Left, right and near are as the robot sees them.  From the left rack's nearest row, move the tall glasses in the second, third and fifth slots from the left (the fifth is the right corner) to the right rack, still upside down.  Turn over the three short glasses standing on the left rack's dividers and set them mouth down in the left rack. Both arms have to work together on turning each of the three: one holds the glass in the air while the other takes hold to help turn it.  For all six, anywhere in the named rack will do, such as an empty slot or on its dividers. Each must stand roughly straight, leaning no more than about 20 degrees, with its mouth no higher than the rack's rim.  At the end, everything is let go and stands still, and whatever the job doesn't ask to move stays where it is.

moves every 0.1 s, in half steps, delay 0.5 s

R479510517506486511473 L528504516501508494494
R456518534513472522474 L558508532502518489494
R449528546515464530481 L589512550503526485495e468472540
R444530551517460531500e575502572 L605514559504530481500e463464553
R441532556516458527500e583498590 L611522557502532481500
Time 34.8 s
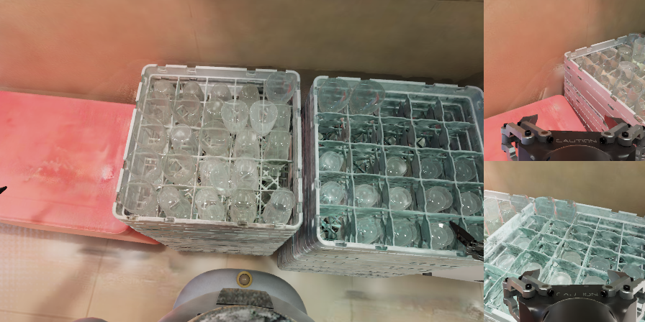C568 R620664286480559578597498526102e602628147 L364662308544557569584502445101e376640183

R437534557514458526500 L611520557502530483500
R433526560511456522500 L612516555501530487500
R431526560510454518500 L614514553501530487500
R428520563506454511500 L616512550500528492500
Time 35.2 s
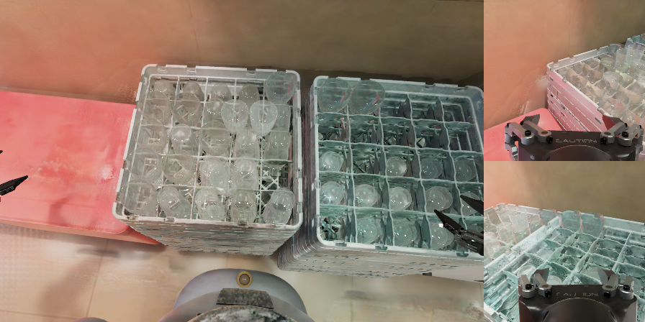C568 R608668295450543575585511551075e612629157 L381664318562549562573495431096e371637190

R429522559503456503500 L614516544499526494500
R424514554501456496500 L619510539500528498500
R422518546497456488500 L618512535498526502500
R413508533493458479500 L621508531499526504500
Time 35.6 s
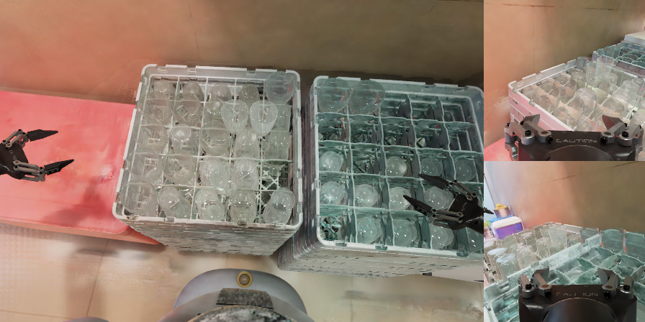C568 R592672307421524556560516578075e628623184 L406666330579539547554490416096e364630207

R409500526494460471500 L624510524498526509500
R407482506496464464500 L626504515495524515500
R405478488497468458500 L628498507496524519500
R408474463500476453500 L629490492495526526500
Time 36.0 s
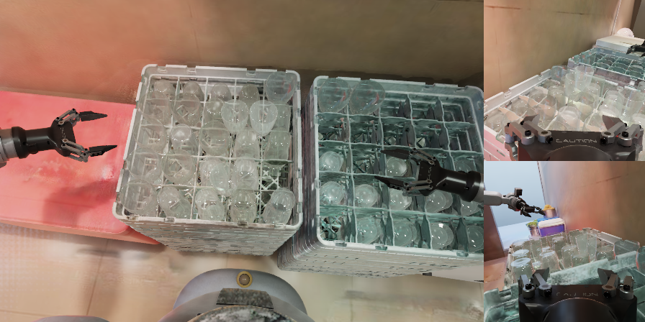C568 R575673319407523528532514594075e636603222 L431667340588537531537490408096e362614230

R412478444503482450500 L629490480493526532500
R418480424508486453500e492444455 L618482451495530544500e558432567
R424486414510488453500e492450453 L605482428497534552500e569420561
R432488415512492461500 L569482405505540552500
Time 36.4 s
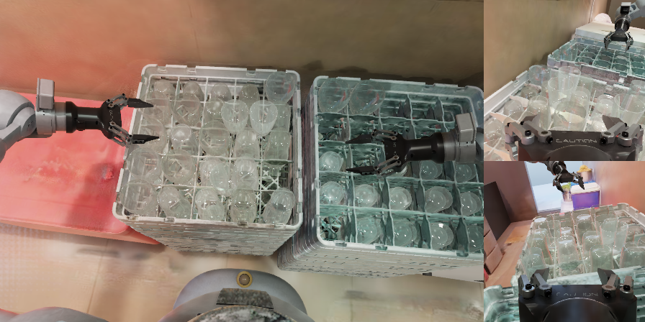C568 R557672321413549503511514598075e630590240 L457668344587547515521490403096e368596253

R441490419515494464500 L534494386514544552500
R466496450508496480500 L504502399518538537500
R487498476501494494500 L487508413518534525500
L485508452509516512500
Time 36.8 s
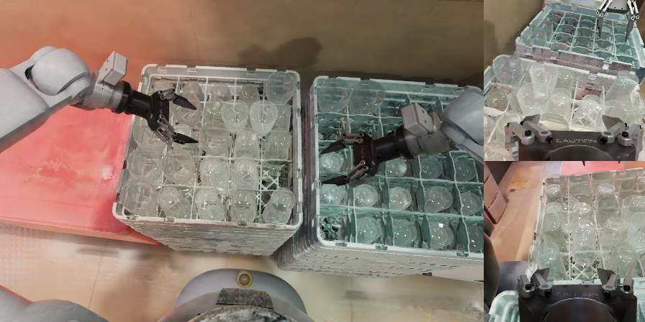C568 R542670308437577500508507599075e627577236 L481665336569572495505489401096e379582267

L498504482
hold
hold
hold
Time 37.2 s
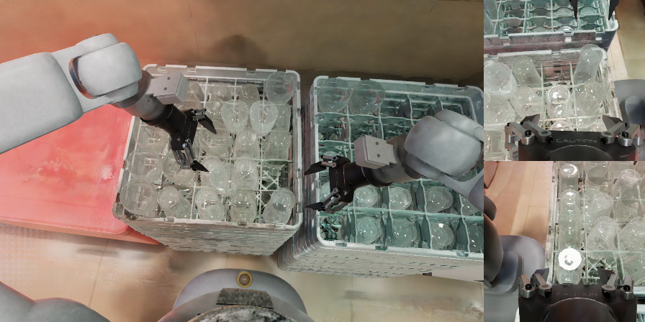C568 R535669298450586503505500600075e625571231 L484664318545589490481499402096e387569269

R485528499 L513528495
R471556498 L527556492
R462570488 L533568484
R461570488 L536566488
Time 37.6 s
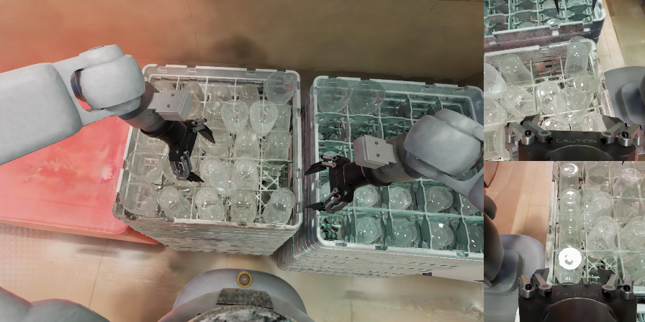C568 R535669298450587503505500600075e625571233 L483665314542590491477500403096e387568268

R467556491 L530552489
R476542491e496518536 L523538491
R479536496e496518529 L520532496e524500523
R479536496 L519534494e524500523
R487520497500500500460 L509520494500502502460
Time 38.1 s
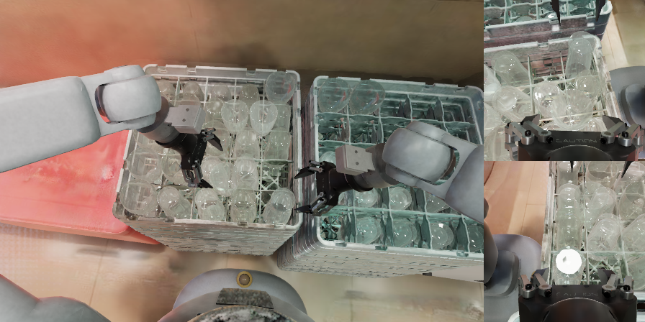C568 R529682299450587504506499600075e623572241 L489678313541591491478501403096e390570274

R495504497500500502460 L501506496498502500460
R500498500500500502460 L502498500500500500460
R500500500500500500460 L500498502500500500460
R498500500500500500460 L502498500500500500460
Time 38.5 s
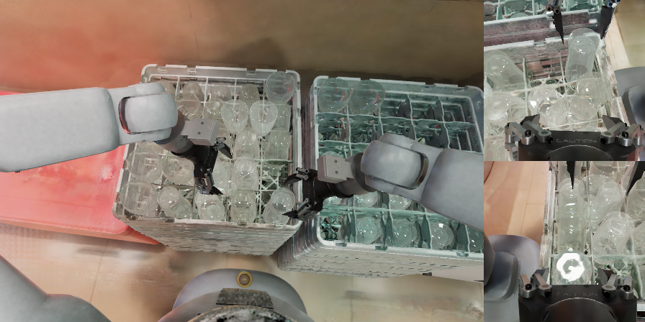C568 R524690298450587503505500600075e621574249 L493686312541591491477501403096e394572279

R498498500500500500460 L502498500500500500460
hold
hold
R496474501
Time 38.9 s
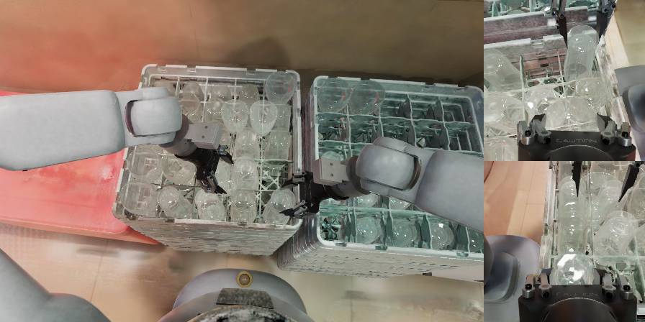C568 R524691298450587503506500600059e620574251 L493687312541591490477500403074e395572281

R494450501
R495426505
R497416505
R495390505
R497368505
R497356507
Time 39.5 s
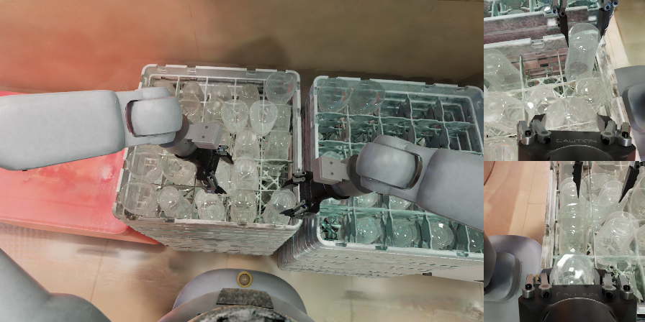C568 R524686298451587502506501600059e620573248 L493687312541591490477500403074e396572281

R500356510
R544392531507508503490
R586430549506512501490e509494439
R617470558502518502490e511506448
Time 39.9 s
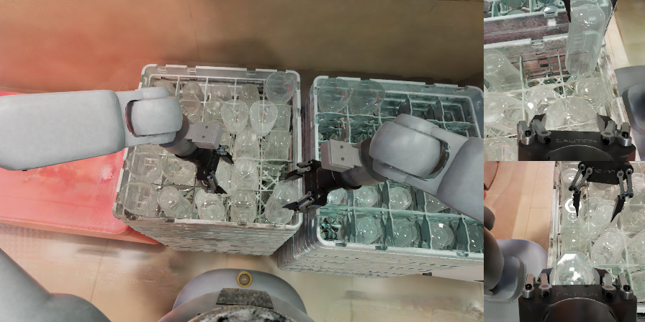C568 R523665297451587501505502600059e621568239 L493687312541591490477500403074e396572281

R626490560502518500490
R630502559500520502490
R628502560502518502490
R630502559502518502490
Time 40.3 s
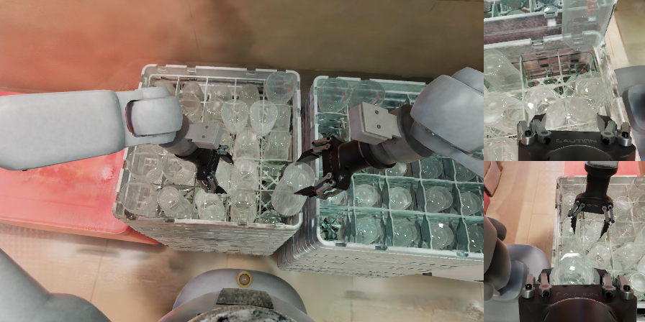C568 R529645299450587503507501600059e622564229 L493687312541591490477500403074e396572281

R630500559502520502490
R632502559502520502490
R631504557500518500490e498500517
R634504559500518500490e494494528
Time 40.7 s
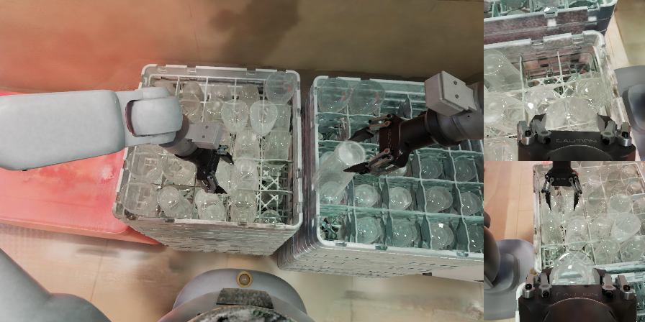C568 R558644312451587510520500598059e625568222 L493687312541591490477500403074e396572281

R634504559500520500490
R633504557502520500490
R631504555502518500490
R602514545502514500490
